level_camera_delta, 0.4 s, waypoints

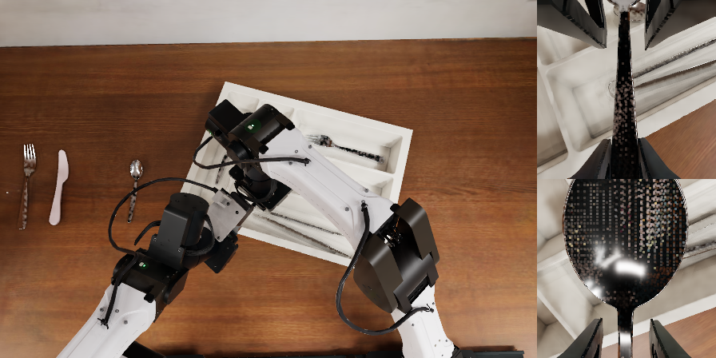R -12 791 280, 1 100 -2, 72 -2 -69, 29. L -69 795 221, 45 75 49, 74 1 -68, 17. Camera 912, 0 93 37, 100 0 0

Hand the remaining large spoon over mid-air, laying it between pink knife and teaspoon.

R504492504500499501529 L501497502501501499483
